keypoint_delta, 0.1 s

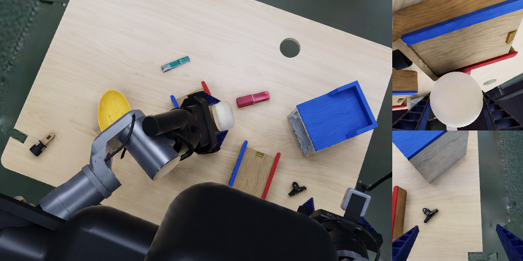R 288 1093 14, 19 82 53, 94 0 -34, 102. L 54 1148 218, 48 82 32, -25 -22 94, 65. Camera 1226, 0 99 16, 100 0 0

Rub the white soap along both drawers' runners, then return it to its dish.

R500500500496500501504500498 L503502489510511460489493537
